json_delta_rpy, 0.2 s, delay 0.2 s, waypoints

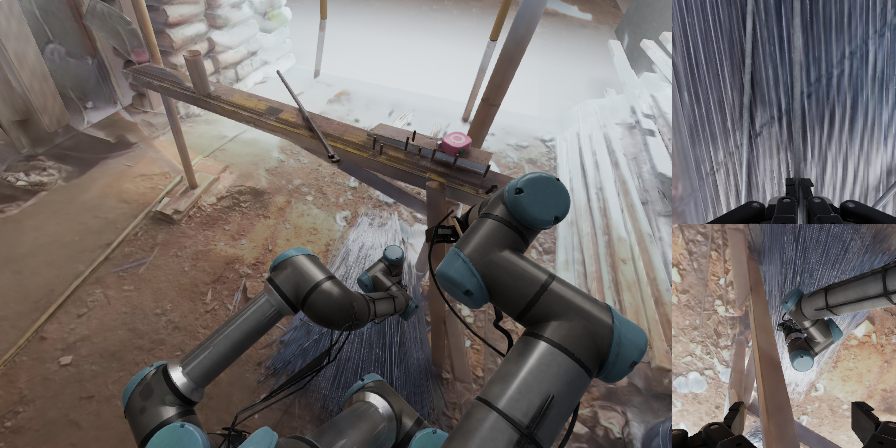R 378 -304 731, 50 0 -87, -2 100 -1, 87. L 632 -286 53, 4 -10 -99, 16 98 -10, 6. Camera -88 -45 1284, 67 0 -74, 2 -100 2

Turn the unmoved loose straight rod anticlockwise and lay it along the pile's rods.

{"left": {"position": {"x": 1.0, "y": -1.0, "z": -16.7}, "rotation": {"roll": -0.3, "pitch": -0.2, "yaw": -0.3}, "grip": 0.00}}
